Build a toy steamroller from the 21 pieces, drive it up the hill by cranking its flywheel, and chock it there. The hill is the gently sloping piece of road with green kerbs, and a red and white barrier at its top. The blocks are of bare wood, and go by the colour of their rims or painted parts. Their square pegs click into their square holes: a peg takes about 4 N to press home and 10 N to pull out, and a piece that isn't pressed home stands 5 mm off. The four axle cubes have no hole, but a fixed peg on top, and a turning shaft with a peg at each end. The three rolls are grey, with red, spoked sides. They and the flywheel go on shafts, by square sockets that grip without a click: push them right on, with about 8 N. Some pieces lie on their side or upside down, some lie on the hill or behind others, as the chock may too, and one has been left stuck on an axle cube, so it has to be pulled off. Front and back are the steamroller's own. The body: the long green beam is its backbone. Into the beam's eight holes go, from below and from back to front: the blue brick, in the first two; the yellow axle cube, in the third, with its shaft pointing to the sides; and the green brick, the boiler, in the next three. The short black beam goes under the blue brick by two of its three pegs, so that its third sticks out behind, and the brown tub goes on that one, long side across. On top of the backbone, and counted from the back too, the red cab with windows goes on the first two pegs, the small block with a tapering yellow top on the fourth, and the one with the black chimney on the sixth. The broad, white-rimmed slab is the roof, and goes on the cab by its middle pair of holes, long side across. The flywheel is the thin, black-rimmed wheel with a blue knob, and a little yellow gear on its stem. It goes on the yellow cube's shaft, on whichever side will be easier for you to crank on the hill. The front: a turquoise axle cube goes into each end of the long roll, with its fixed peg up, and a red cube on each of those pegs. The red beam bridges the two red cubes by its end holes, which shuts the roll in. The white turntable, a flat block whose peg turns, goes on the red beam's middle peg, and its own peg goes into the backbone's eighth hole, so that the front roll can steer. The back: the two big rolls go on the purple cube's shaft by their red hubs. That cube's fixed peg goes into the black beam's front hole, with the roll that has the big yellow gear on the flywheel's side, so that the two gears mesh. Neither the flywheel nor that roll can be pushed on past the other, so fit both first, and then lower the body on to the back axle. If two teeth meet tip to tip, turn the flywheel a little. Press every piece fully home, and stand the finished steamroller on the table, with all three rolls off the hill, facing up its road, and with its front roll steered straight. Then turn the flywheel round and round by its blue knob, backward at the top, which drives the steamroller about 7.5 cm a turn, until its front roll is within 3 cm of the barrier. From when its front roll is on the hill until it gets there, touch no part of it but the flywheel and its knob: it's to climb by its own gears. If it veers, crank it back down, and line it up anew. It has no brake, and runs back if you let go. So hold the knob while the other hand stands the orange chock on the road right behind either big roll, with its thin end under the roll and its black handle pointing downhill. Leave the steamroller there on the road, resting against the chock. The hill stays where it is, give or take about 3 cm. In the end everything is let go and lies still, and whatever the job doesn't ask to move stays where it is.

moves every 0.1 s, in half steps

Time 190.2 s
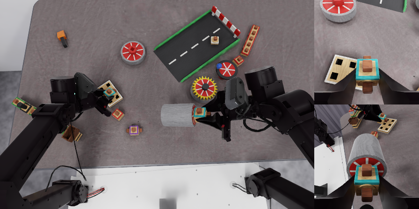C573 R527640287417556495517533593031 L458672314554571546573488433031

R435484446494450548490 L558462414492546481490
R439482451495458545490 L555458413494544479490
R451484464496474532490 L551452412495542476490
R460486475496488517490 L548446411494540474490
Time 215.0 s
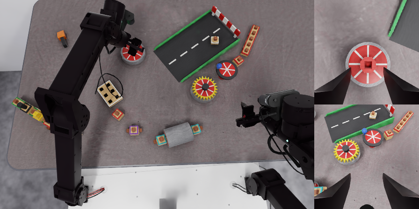C573 R570644300485572567597500522052 L474669365521591536586500449052

L508532503
L506528504
L504522505
L502522504
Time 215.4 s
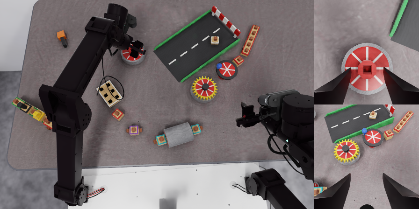C573 R570644300485572567597500522052 L475674366521591535586500449052

L502520504
L503518503
L503512501
L503512501
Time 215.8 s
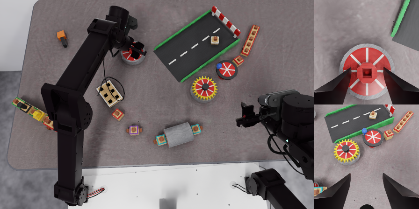C573 R570644300485572567597500522052 L475677366521591535586500449052

L501514502
L500512500
L499508498
L499504498498502501460
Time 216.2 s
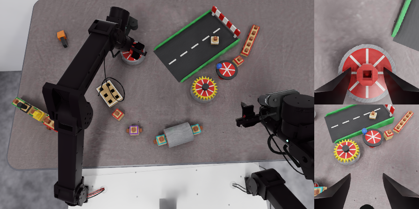C573 R570644300485572567597500522052 L476678367521591535586500449046

L499504498498502501460
L499504498498502501461
L498502496498500501469
L498502496498500501469
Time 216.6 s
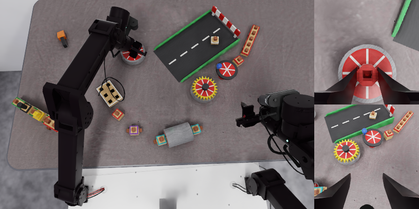C573 R570644300485572567597500522052 L476678367521591535586500448032

L498504496498500501469
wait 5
R487494520504498509488 L500472500
R474488543509494516488 L502440504
R456480567515490526493 L523422514504492483490
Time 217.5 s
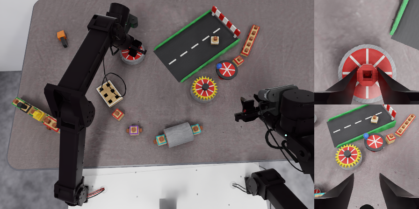C573 R568643305480570569597505523041 L475674366521592532586498449032

R446474580519486531500 L545418525511482468490
R444468585522484534500 L567436527508476451490
R446466585525482535500 L578446527507476443490
R447464582527480534500 L582446527506476439490
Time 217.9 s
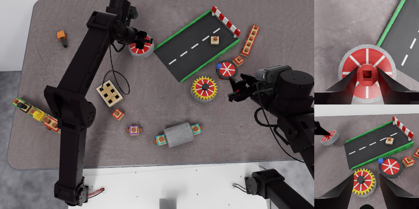C573 R559639321461554574592520533041 L485668368538585536590476462032

R446466580527476534500 L580436528507476437490
R448466575529472534500 L581430523504480436490
R451466572531468535500 L581428519501484433490
R457470559534464531500 L578426507496488432490
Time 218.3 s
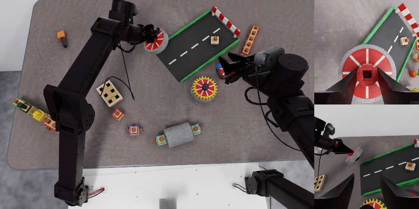C573 R550634336440531574579531552041 L498663370560570539580444477032

R460476551535460529500 L575424500494490433490
R468486532536456524500 L572418490491496435490
R473494518537456522500 L569416483491500435490
R481508497536454515500 L562416471485506437490
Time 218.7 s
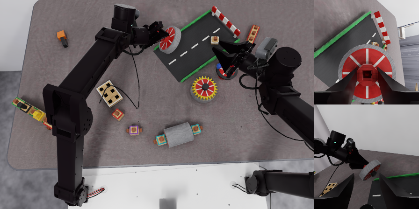C573 R545634343420505559558529576041 L509656366579549535556417490032

R487520484534454510500 L558414463484512440490
R484532476531456502500 L551414451481516443490
R477538475528460499500 L545416441480520446490
R464524486516474498500 L535422438483524453490
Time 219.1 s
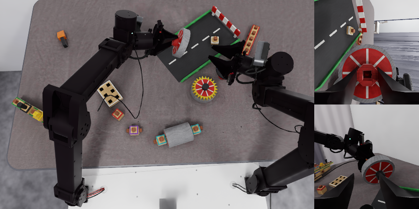C573 R541639340407494537536514592041 L517649357593528522527404505032

R457512500506488500500 L529428439483524459490
R471504503 L518438449490520470490
R491512504 L513444458495518476490
R502512506 L507454475502512484490
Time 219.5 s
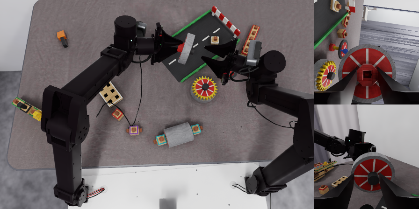C573 R536639340406493533532512594041 L520644349598515510513402516032

R503512503 L504460488509506490490
R503512503 L502464495510504494490
R503512503 L503466497511504495490
R501508502 L503466497511504495490
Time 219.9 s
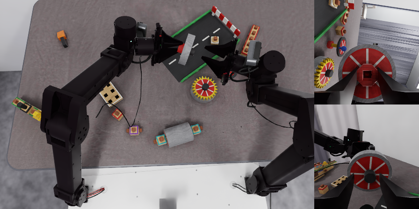C573 R537639340406493533532512594041 L520644348599514509512402517032

R501506502 L503466497513502495490
R500504500 L501472497511502495490
L502482499507502497490
L501496502
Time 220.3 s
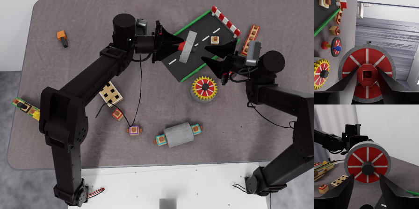C573 R537640340406494534533513594041 L521639347599511508510401512032

hold
hold
hold
R488500507
R477502513503500501500
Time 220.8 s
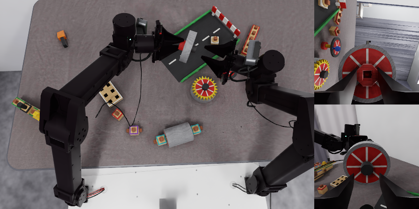C573 R536640341406493534533513594041 L521639348599511508510401511032

R479504511
R481500506
R483496507
R481498508
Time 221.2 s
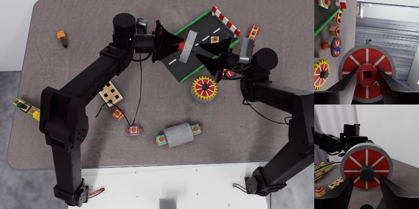C573 R532640343406493534533512594041 L521640348599511508510401511032

R488502503
R490500502
R487500505
R485500506
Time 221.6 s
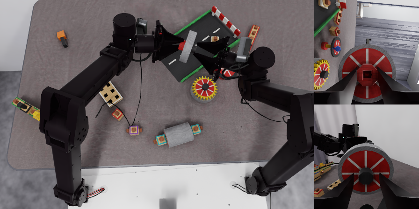C573 R530640344406493534533512594041 L521640348599511508510401511032

R486500503
R490500502
R496502502
R498502501500500500460
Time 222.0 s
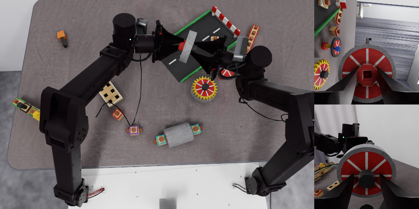C573 R528640344406493534533512594041 L521640348599511508510401511032

R497500499500500500460
R499500498500500500474
R499500498500500500477
R499500498500500500477
R500500500500500500477
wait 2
R500500500
hold
L500500500500500500514
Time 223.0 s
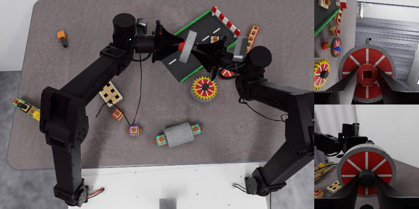C573 R528640344406493534533512594024 L521640348599511508510401511032

L500498500500500500514
L500500500500500500512
R500494500 L499504498
R500494500 L499504498
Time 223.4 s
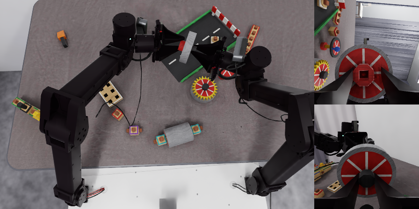C573 R528641344406493534533513593024 L521639348599511508510401510044

R500494500 L499504498
R500496500 L500504500
R500496500 L500504500
L500504500
L500504500
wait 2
R501500491 L495502504
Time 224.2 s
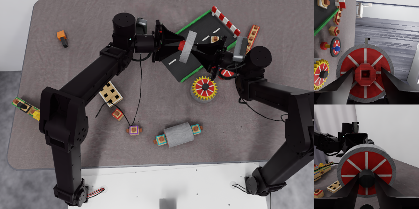C573 R528640344406493534533513594024 L521639348599511508510401511044

R504500483 L489502509
R505500481 L487500512
R506496483 L486500512
R506498487 L490500508
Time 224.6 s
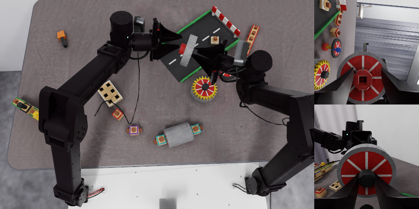C573 R529641341406493534533513594024 L518639349599511509510401512044

R506496487 L492502507
R507496484 L492502507
R507496484 L492502507
R504496490 L497502503
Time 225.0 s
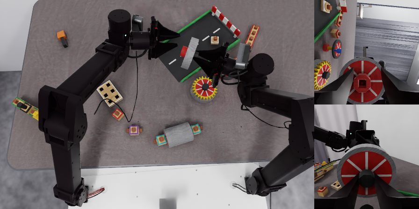C573 R530641338406493534533513594024 L517639351599511509510401512044

R502496495
R501496497
R501496497
R501496497
R501496497
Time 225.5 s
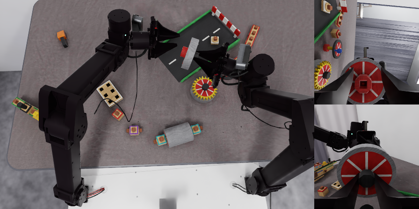C573 R530641338406493534533512594024 L517639351599511508510401511044

hold
hold
hold
R506490515490512497490 L500500500500500500509
R510482530481526497490 L500500500500500500509
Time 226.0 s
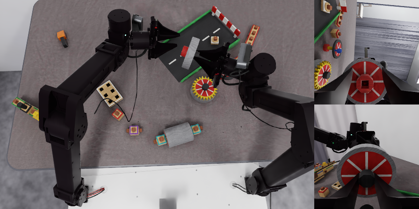C573 R531639339407495537536515592024 L517639351599511508510401511050

R522482543471542492490 L500500500500500500505
R533492543462552487490
R545504525459554478490 L507510491511496511500
R551514509456552472490 L516520481522490521500
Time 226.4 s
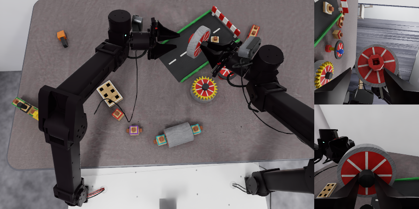C573 R537636345424513564565528571024 L517641350598514510514401508052

R559524485459548467490 L518532465535490538500
R563530468462544464490 L518540454545494547500
R567530451465538462490 L504550446545502553500
R567526442467532462490 L493554445542506556500
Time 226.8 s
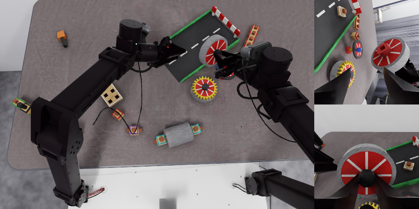C573 R549640338450544575587524543024 L520648340591538517540410484052

R567524432470528463490 L482552440538512556500
R569520425472524462490 L477550438537516554500
R562516425475520465490 L469548435534522553500
R558512429478516468490 L465544434530526553500
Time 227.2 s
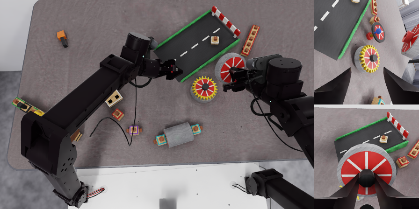C573 R561643324474566571596509526024 L516656328577562517563433460052

R545510445483512474490 L460540432527532551500
R534506456488508481490 L456538429525534550500
R517500478495504489490 L450534430522536549500
R506496493 L448530430521538547500
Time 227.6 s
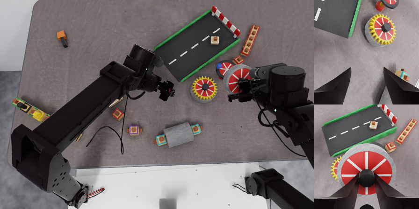C573 R567644317484573567598501522024 L509663315558580513567461437052

R501496502 L442524431519542546500
R499496503 L442522431516544545500
R501496502 L437518430514546544500
R501496502 L435516431511546543500
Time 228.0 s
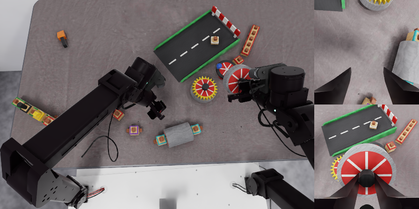C573 R567644317484573567598501522024 L498666303538592507554485417052

R501496502 L432510435508548542500
L431508435507550543500
L429508436504550542500
L427508437501552540500
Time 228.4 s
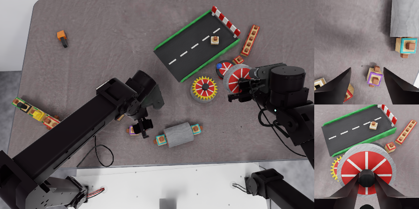C573 R567644317485573567598500522024 L487668292515599503527498404052

L433518445499546535500
L440528453499542529500
L463540472499524518500
L484546487499510509500
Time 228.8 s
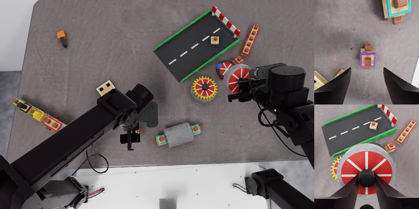C573 R567644317485573567598500522024 L478674285500600500505500400052

L497528497
L497510499
L497498497
L496498495
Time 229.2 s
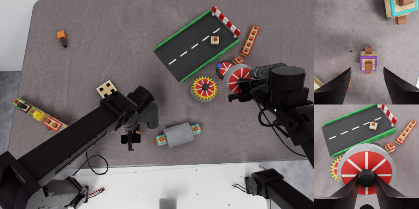C573 R567644317485573567598500522024 L478677285500600500504500400052

L496498495
L496498495
L496500495
L497500497
hold
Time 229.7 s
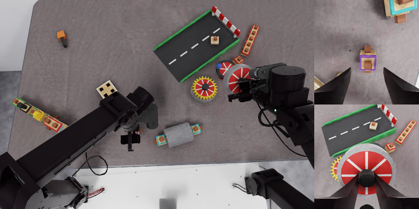C573 R567644317485572567598500522024 L478676285500600500505500400052

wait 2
L502516499501502497500
L502530499
L505526502
L506522504
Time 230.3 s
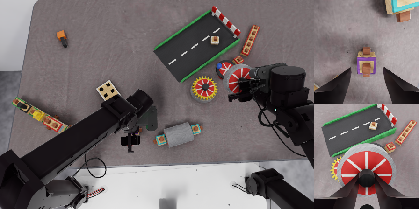C573 R567644317485572567598500522024 L477680284500600500505500400052

L505522502
L505522502
L505518502
L503518503
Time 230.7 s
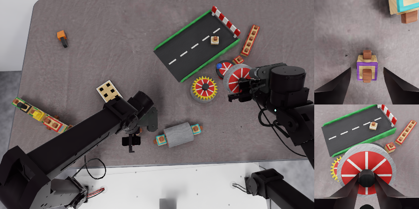C573 R567644317485572567598500522024 L477684284500600501505501400052

L503512501
L503512501
L503514501
L503512501
